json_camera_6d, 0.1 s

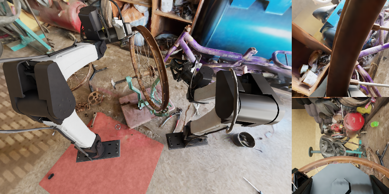R 157 -185 575, -57 -72 38, -2 48 88, 58. L -44 -309 467, 90 -37 22, 26 89 38, 14. Camera 790, 0 -51 -86
{"right": {"position": [0.157, -0.185, 0.575], "rotation": [0.820, -0.496, 0.286, -0.017, 0.478, 0.878], "gripper": 0.058}, "left": {"position": [-0.044, -0.309, 0.467], "rotation": [0.338, 0.285, -0.897, 0.264, 0.886, 0.381], "gripper": 0.014}}

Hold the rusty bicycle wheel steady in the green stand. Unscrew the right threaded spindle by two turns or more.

{"right": {"position": [0.157, -0.187, 0.577], "rotation": [0.830, -0.475, 0.293, -0.055, 0.452, 0.890], "gripper": 0.090}, "left": {"position": [-0.044, -0.309, 0.467], "rotation": [0.339, 0.284, -0.897, 0.265, 0.886, 0.381], "gripper": 0.000}}
